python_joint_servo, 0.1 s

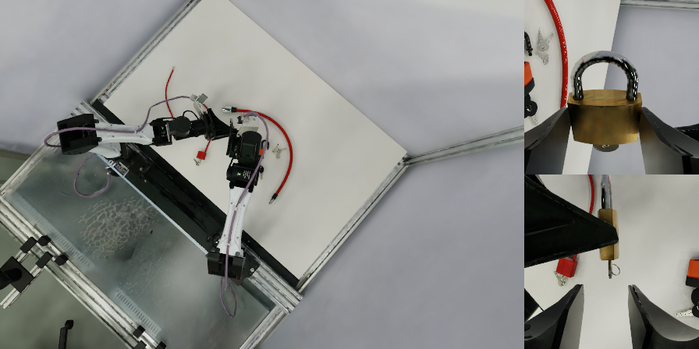R joints 31 93 84 -38 -23 3, 323 -34 224, 33 65 -68, 66 -68 -33, 31. L joints -38 88 38 32 -6 -87, 344 17 176, 82 -49 -29, 20 -24 95, 48. Camera 235 -235 1277, 6 5 -100, 66 -75 0
right.servo_j([0.536, 1.630, 1.462, -0.658, -0.409, 0.057])
right.gripper.move(0.031)
left.servo_j([-0.658, 1.542, 0.666, 0.564, -0.097, -1.526])
left.gripper.move(0.048)

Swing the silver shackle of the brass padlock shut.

right.servo_j([0.544, 1.649, 1.485, -0.649, -0.423, 0.046])
right.gripper.move(0.032)
left.servo_j([-0.675, 1.518, 0.629, 0.574, -0.105, -1.564])
left.gripper.move(0.005)
